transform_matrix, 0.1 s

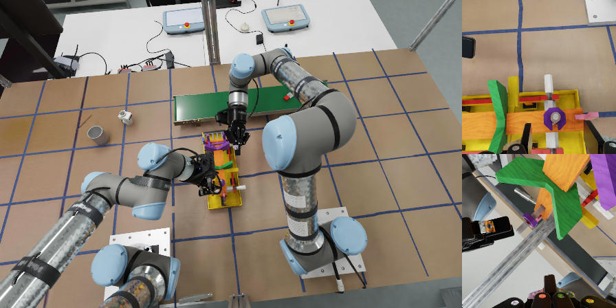R 337 -62 220, -95 11 -30, 14 -70 -70, 0. L 241 29 203, 2 -51 -86, -100 0 -2, 53. Camera -36 -11 1019, 42 -3 -91, -11 -99 -2
right matrix: 0.282 0.139 -0.949 0.337 0.706 -0.700 0.107 -0.062 -0.650 -0.700 -0.296 0.220; gripper: 0.000
left matrix: -0.010 -1.000 0.018 0.241 -0.863 0.000 -0.505 0.029 0.505 -0.021 -0.863 0.203; gripper: 0.053

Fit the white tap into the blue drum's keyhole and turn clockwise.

right matrix: 0.281 0.138 -0.950 0.337 0.705 -0.701 0.107 -0.061 -0.651 -0.700 -0.294 0.220
left matrix: -0.010 -1.000 0.020 0.241 -0.861 -0.001 -0.509 0.040 0.508 -0.022 -0.861 0.222; gripper: 0.054
